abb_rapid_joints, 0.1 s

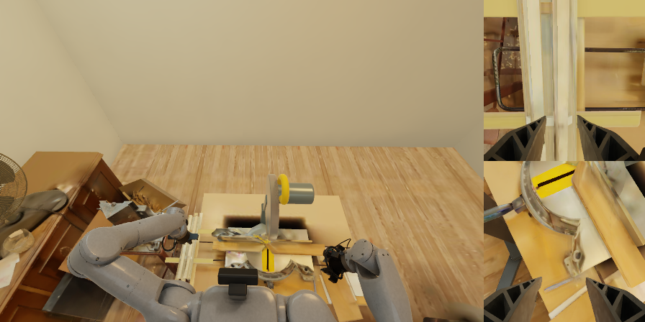R joints 3 37 11 -133 25 36 89, 183 -337 293, 16 31 -94, 88 -47 0, 35. L joints -63 -44 88 -123 -159 37 30, 295 280 173, -1 0 -100, 0 -100 0, 25. Camera -80 -26 1239, 66 4 -75, 3 -100 -2
T_ROB_R: MoveAbsJ [3.1,36.9,10.7,-132.7,25.0,35.5,89.0], vmax, fine, tool0;
T_ROB_R: g_MoveTo 35.1;
T_ROB_L: MoveAbsJ [-62.5,-44.1,87.9,-122.6,-158.6,36.7,30.0], vmax, fine, tool0;
T_ROB_L: g_MoveTo 24.7;

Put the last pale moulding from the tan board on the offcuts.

T_ROB_R: g_MoveTo 35.6;
T_ROB_L: MoveAbsJ [-71.5,-46.7,89.0,-122.4,-163.7,43.3,30.7], vmax, fine, tool0;
T_ROB_L: g_MoveTo 24.1;
